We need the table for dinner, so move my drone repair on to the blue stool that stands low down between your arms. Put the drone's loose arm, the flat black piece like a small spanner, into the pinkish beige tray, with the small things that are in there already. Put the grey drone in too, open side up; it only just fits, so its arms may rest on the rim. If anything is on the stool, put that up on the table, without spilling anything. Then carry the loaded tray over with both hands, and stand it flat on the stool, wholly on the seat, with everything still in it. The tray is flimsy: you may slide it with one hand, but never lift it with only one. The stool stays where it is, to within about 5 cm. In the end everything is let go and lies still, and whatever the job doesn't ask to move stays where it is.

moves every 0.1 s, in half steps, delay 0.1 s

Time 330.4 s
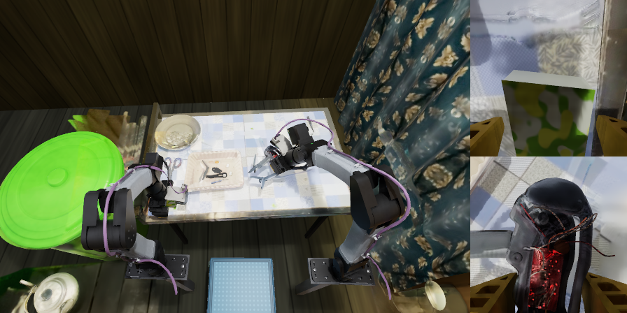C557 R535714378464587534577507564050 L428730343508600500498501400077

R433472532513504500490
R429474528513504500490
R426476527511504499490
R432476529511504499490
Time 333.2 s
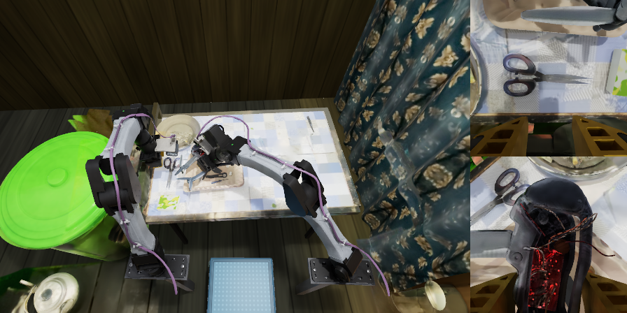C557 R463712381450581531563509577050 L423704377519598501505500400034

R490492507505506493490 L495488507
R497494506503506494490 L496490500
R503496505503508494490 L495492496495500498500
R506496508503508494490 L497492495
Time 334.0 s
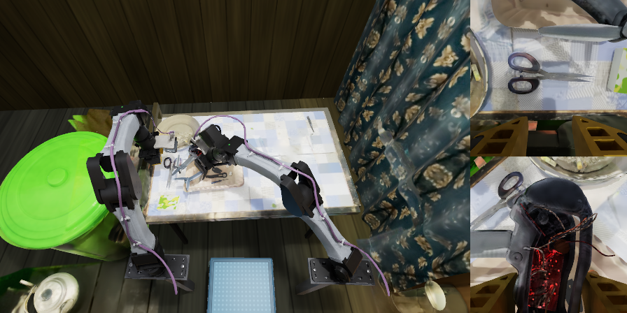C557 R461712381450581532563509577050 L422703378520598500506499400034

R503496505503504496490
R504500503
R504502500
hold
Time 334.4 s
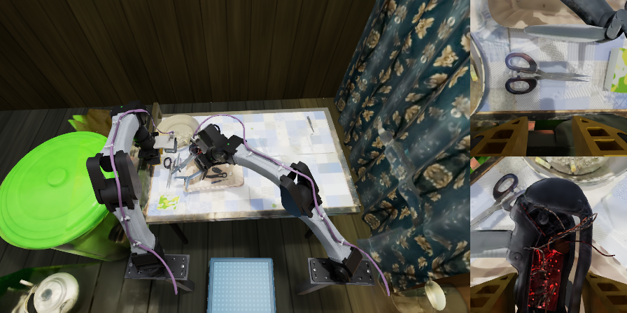C557 R462711382453581534565506576050 L422703378520598499506498400034

hold
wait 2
R501522497
R503544496
R504560498
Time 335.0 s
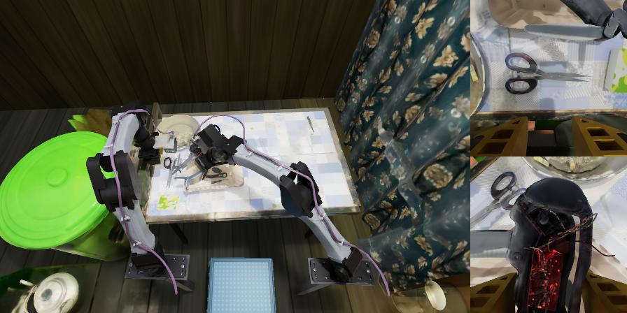C557 R462713381454582534565506575050 L422703378520598499506498400034

R496552502
R486530512507498510490
R481518516510498511490
R489514513506498508490
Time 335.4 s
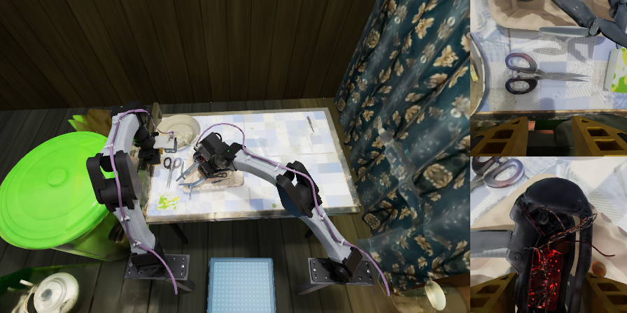C557 R464722380456584532566506575050 L422703378520598499506498400034

R491512509505498506490
R491510509505498504490
R491508509505498504490
R491506509505498504523
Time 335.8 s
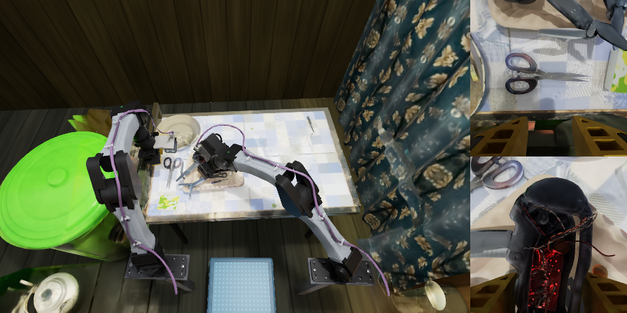C557 R464723380455583533566506575050 L422703378520598499506498400034

R491506509505498504523
R495506507504498503520
R499510503
R504514498
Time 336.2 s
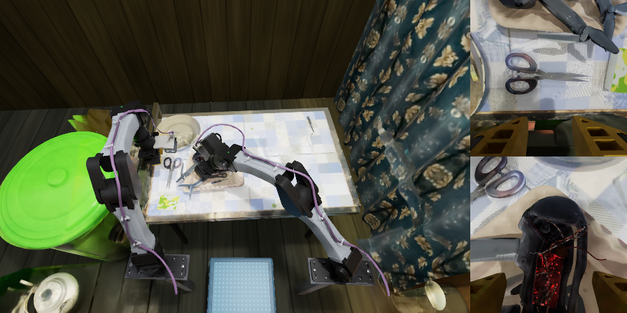C557 R462722381453581535566506575072 L422703378520598499506498400034

R504512498
R510496493
R517478489
R523462484 L514494509
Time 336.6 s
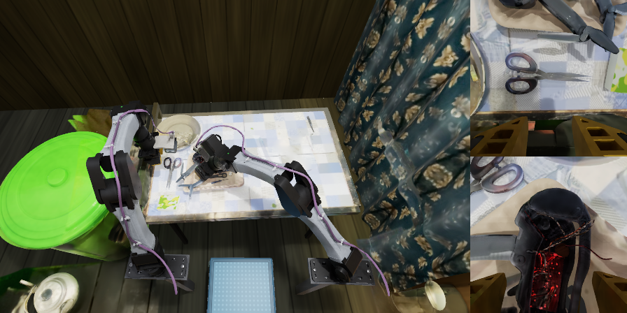C557 R463725381454582534565506576072 L422703378520598499506498400034

R521438484 L528490515
R534412474 L547484521
R542392467 L564484519495498498500
R550382454503486494500 L579484518490496498500
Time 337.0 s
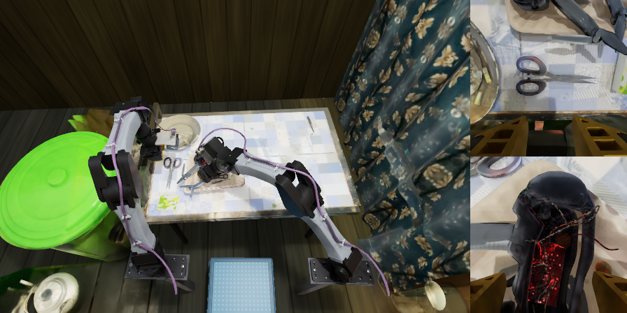C557 R466725378455583533565505576072 L425701382520598502504501400034

R554380443503474485500 L583484516488494499500
R551402437506464477500 L586490514490492498500
R552430435504460469500 L588494513495492498500
R553454432506458463462 L586502514495492498500
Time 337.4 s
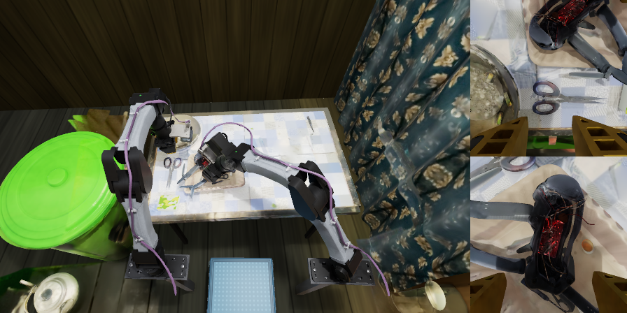C557 R471715373457585531557499582072 L438698388520598503503502400034

R551466429505456461462 L586508518495492498500
R550460427509454461481 L584518524495492498500
R552450430514454461500 L584526522493492499500
R553444437517458464500 L576536517493492499500
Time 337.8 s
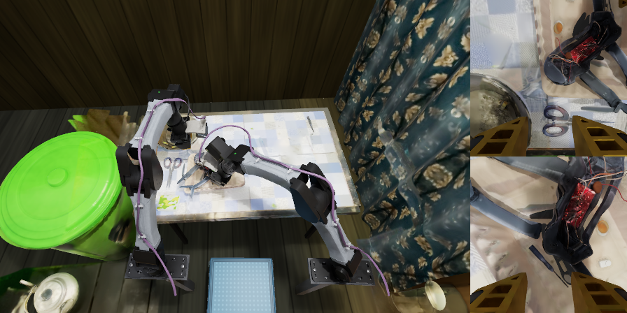C557 R476717365467592523536489593035 L451699393521598503502503400034

R549442443519462468500 L566540513493492499500
R548446453516470474500 L550534510493492499500
R546448458517474476500 L542528516496492500500
R544450464516476478500 L536524517497492499500
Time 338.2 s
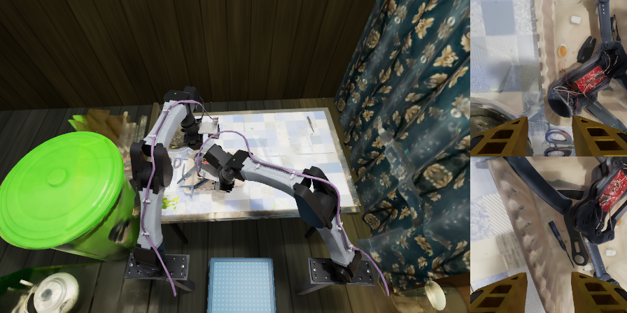C557 R479717357476594525516479596035 L460705396521598500503499400034

R542450464517478480500 L534522509496494500500
R537448467514482484500 L531520504494496501500
R531446477512488489500 L525514501496496502500
R528444481512490492500 L521514493492496502500
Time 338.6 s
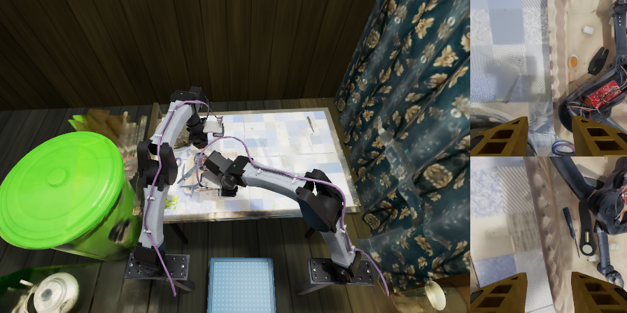C557 R482717353481594527504473596035 L463708399521598500504499400034

R529446483512492492500 L518514491490496503500
R527446479512490492500 L519518493490496503500
R525446478512490494500 L520520490488496504500
R525446478511490494500 L520518487487498505500
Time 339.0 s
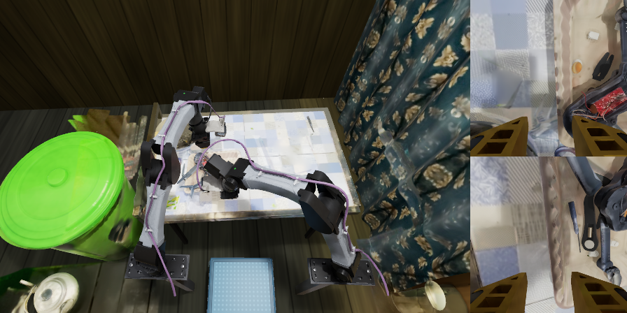C557 R484717351485594529497470595035 L466710400521598500505498400034

R521446484510494497500 L516512487490498503500
R516444492509498500500 L511510483490498503500
R513446495508500503500 L507506478490496503500
R512446494508500503500 L506506481491496505500
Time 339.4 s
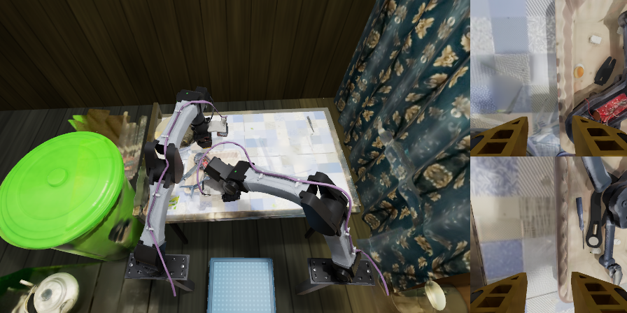C557 R486717350486594531492468595035 L467711401521598498505497400034

R512446494506500503500 L507506483493496504500
R511444494506500503500 L508506485493498504500
R511450494506500503500 L507506487495498503500
R510466493 L503506489
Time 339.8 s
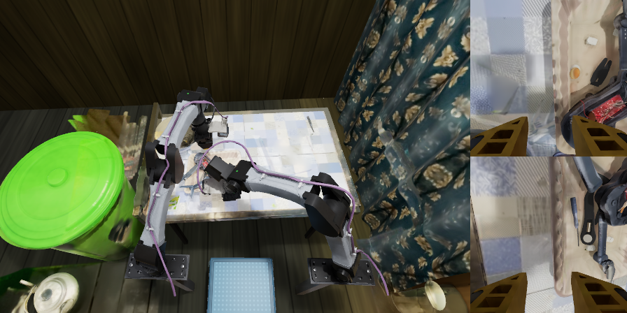C557 R486713350485593533493466594035 L468711400520598496506495400034

R510486493 L499506494
R511504494497500495500 L496506497
R507508496495500496500 L495504498
R504508498 L496502500
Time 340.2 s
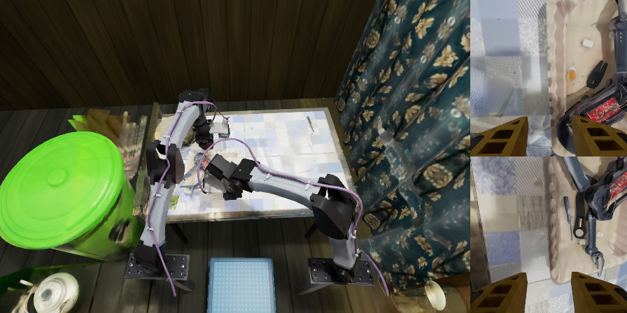C557 R487710349484593534493464593035 L468711399520598495506494400034

R501506502 L496502500
R497504504
R497504504
R496504502
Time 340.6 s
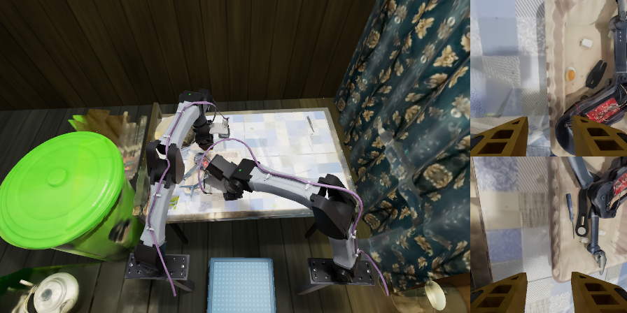C557 R487710349485593534492465593035 L468712398520598494506493400034

R496504502
R496504502 L497498504
R496504500
R496504500
R496504500
R496504500
R491524509 L501516502500498500500
R485544519500496500500 L504536500502496499500
R482562525 L507552501
R478566532502496504500 L511538508508494498500
R482554530503496505500 L517504525518494495500
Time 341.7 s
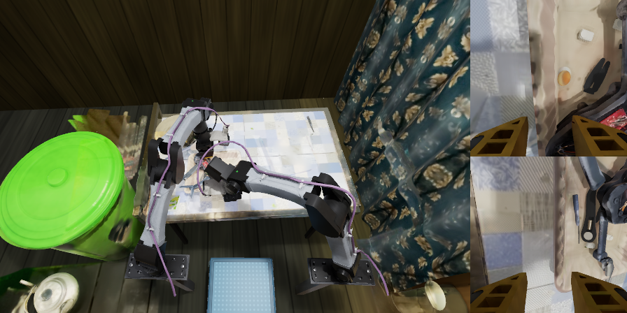C557 R486715350487594533490466593035 L467723395517598487508486401034

R483546529504498507500 L518494522518496495500
R488544524501498506500 L519488515518498495500
R490546519 L518490509514500497500
R495544516 L516490505512500496500
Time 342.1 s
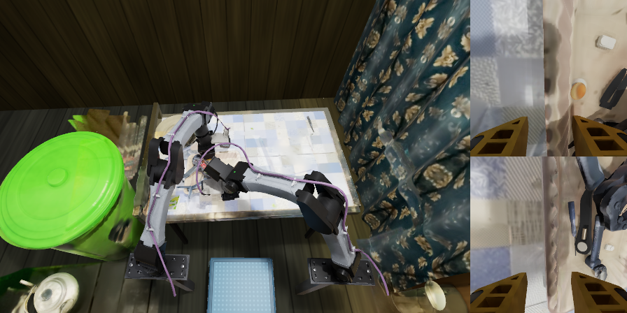C557 R484720353485593534489464593035 L468727396519598491509489401034

R497540515 L513492504510500497500
R497536515 L512492501508500498500
R497534515 L512488498508500498500
R497534515 L513484500510500497500
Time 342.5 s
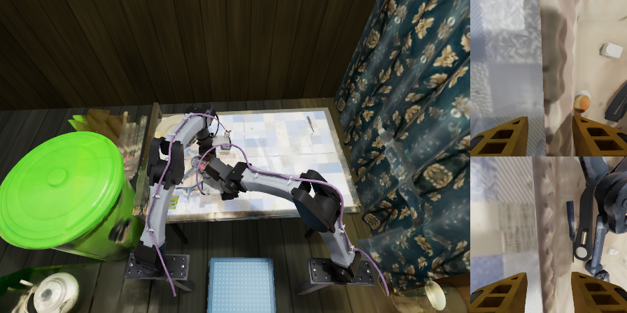C557 R484724355485593534489464593035 L469730395519598491509489401034

R496530513 L513480502512500496500
R495522512 L513472507512500498500
R494516510 L512470510512500496500
R494514510 L512470510510500497500
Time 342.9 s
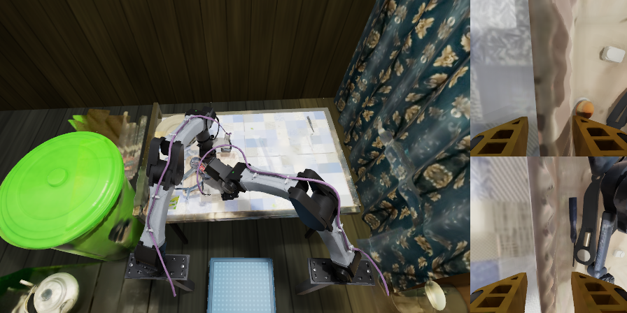C557 R484726356486593533488465593035 L469731394519598491509489401034

R494512510 L512470510510500497500
R496514509 L512470510510500497500
R497512508 L512472510510500497500
R499510503501502502492 L508476507508500498492
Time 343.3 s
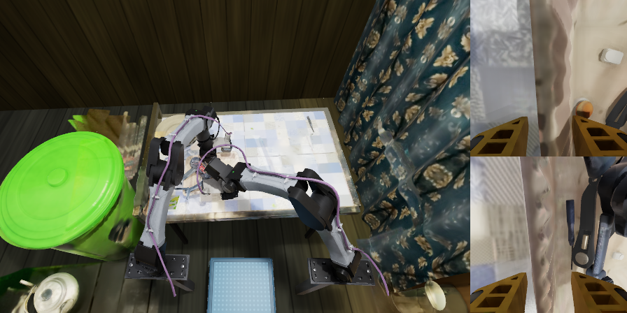C557 R483727357484593534489465593035 L470730395519598493509491401034

R500508500500500500492 L505488504504500498492
R503508496499500498484 L500500500500498500484
R504506495499500498484 L497506499498498501484
R504506495499500498487 L497506499498500501486
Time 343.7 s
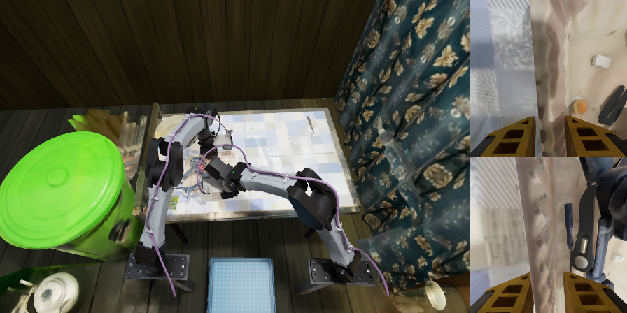C557 R483727357483593534490464593017 L471727395520598496509494401017

R503502496499500498491 L498506501500500500490
R501500497499500498493 L498506501500502500491
R503500496497502499494 L498506501500504500495
R503500496496506502495 L498506501500504500495
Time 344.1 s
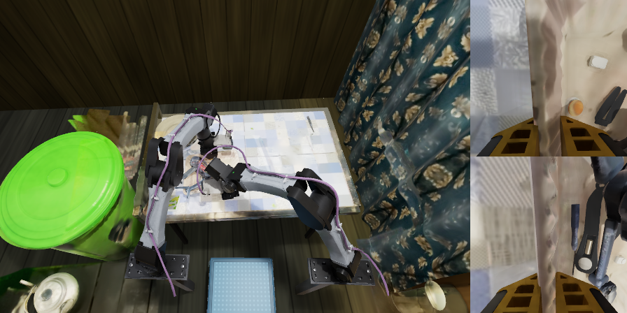C557 R483728357484592534487463592006 L471727395520598495511493401012

R504500498496508502500 L498506501500504500495
R504500498496508502500 L498506501
R504500498496508502496 L498506501
R504500498496508502496 L498506501
R504502498496506502496 L499506503
R504500498496506502496 L498506501
R505500497496506502496 L499504503
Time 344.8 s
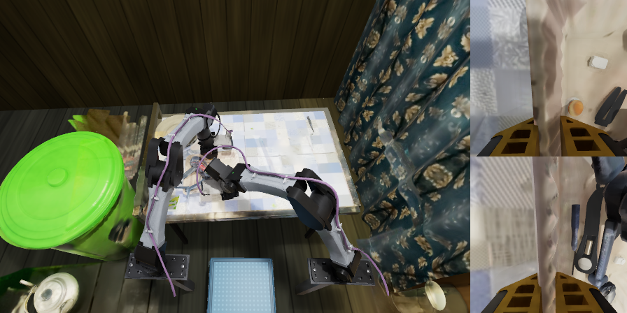C557 R482728357484592535486463592006 L471727395520598495511493401012

R504500498496506502496 L500504500
R504502498496504500496 L500504500
R504500500 L501504502
L500504500
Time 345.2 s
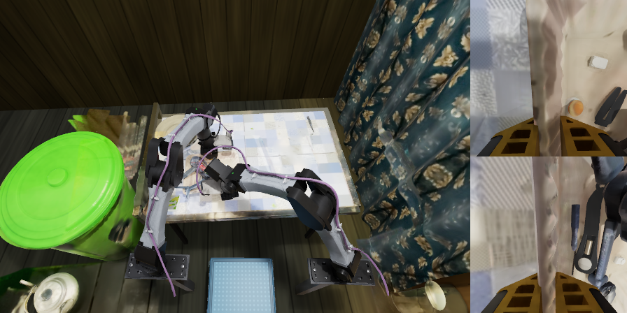C557 R482727357484592535487463592006 L471727395520598495510493401012

L500504500
L501504502
L500504500
L500504500
R503482501 L498486501
R503462501 L500466500
R504434500 L500436500
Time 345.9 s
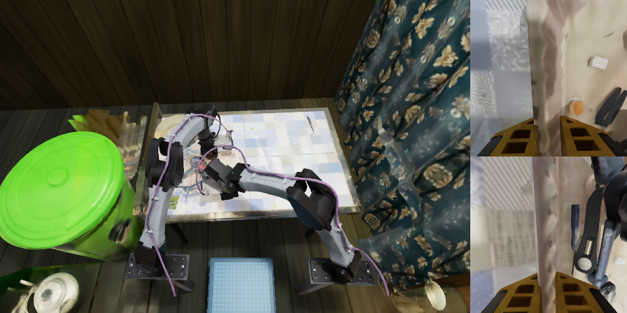C557 R482727357484593533488465593006 L471727395520598495509493401012

R508410503 L501408502
R522404482504488500496 L498400474503488501490
R539404457505476497496 L498402445502476499490
R551424437505466497496 L498422418501464497490
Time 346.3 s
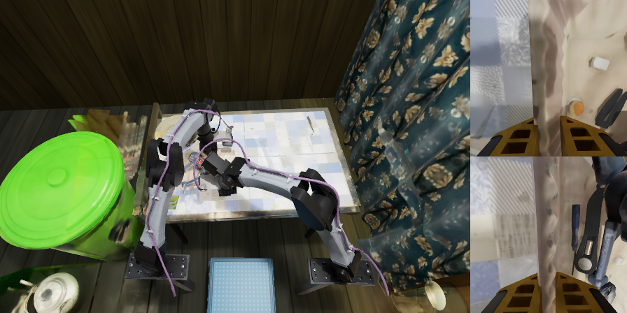C557 R481720357483593532491466594006 L471720395519598494508493401012

R555434437512460496496 L495426412505458497490
R554450452516460496496 L496436428510460497490
R552464462517460498496 L496450432512460498490
R550472465520460499496 L496456432512460498490
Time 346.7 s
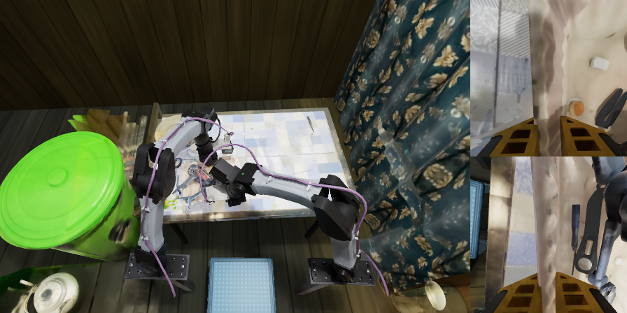C557 R487714342478595524475471592006 L471716378520598493525488404012

R543474466518462500496 L495458435512462498490
R543472466519462501496 L496454432513462500490
R542472467519462501496 L497456429513460500490
R539476466519464501496 L497460429512462501490
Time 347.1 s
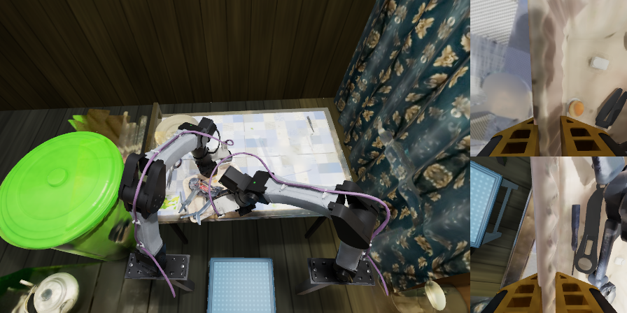C557 R492713334475595520461471587006 L471715367521598496539488409012

R534476466519464501496 L495462426513462502490
R532480466519464501496 L494464424511462503490
R528482467517464502496 L495468426511462503490
R528482467518464504496 L495468421511462503490
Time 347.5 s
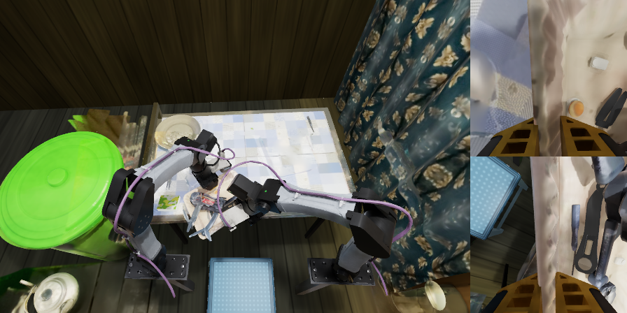C557 R498712324471594515446471579006 L471714353522598500555488417012

R527486466518464504496 L496472419509460504490
R525486467518466504496 L497474420509462504490
R524488467517466502496 L496474419509462504490
R523490466517464502496 L497478416508462503490
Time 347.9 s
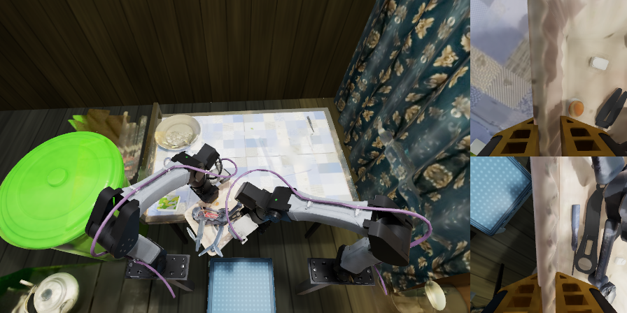C557 R502712317468594511436470571006 L471713341521598503566488425012

R520490469517466502496 L498480418508462503490
R519490468518464504496 L500480414507462501490
R518492466516464505496 L501482411505462502490
R515494468516466505496 L500482412505464502490
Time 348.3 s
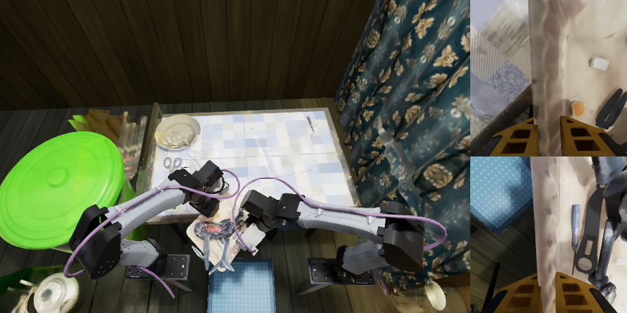C557 R506711308467594506425470559006 L472712327519598508578490438013

R512494467516466505496 L499484411505464502490
R510494468516464505496 L498484409505462502490
R508494471517466507495 L498486413504464500490
R504494473517466507495 L498488413503464501490
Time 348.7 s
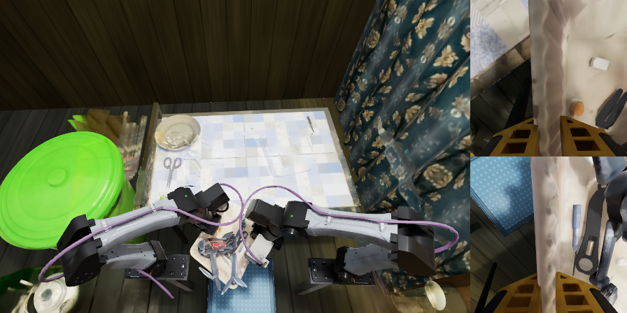C557 R509711300467594500418471548006 L472712315517598510585491449013

R504494473518466509495 L499490411503464501490
R502494474518468509495 L499490415504466500490
R501498475521468510495 L500492414504464498490
R497502477522466511495 L499496415504464498490
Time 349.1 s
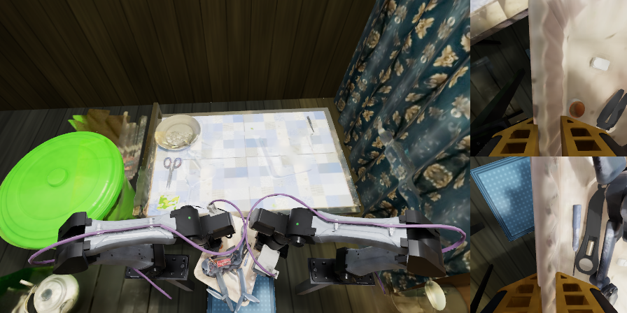C557 R512711291467594492411472535006 L474711299513598512593492464013

R496502479522468511495 L501498420504466498490
R495516482522470511495 L503512424504466498490
R493528483523470513495 L506524425504466498490
R493532486523472513495 L505528432504468498490
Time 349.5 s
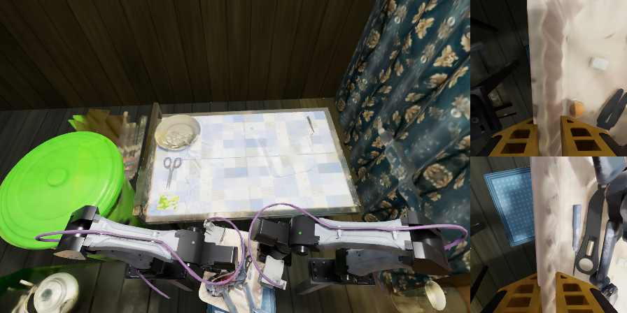C557 R514713283468594487407472522006 L475713285511598514597492476013

R491548496523476513495 L505546445504472498490
R488564502523480513495 L505562457504476498490
R486570507523484513495 L500568466504480498490
R481576512523488513495 L497574477502484499490
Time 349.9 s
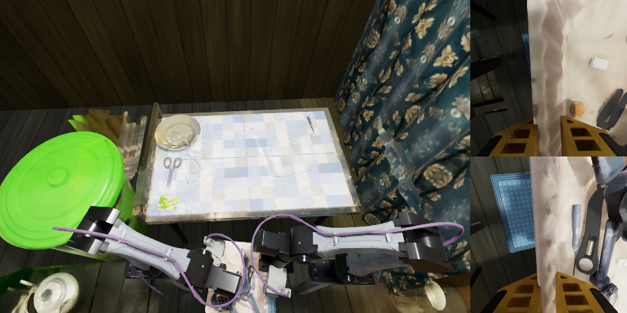C557 R515721278469594484405471513006 L476721277510598516599493486013

R478578518521490514495 L495578487502488499490
R477578521521492514495 L496576493502490499490
R479580520521492514495 L497578495502490499490
R480580522521492514495 L497578495501492497490
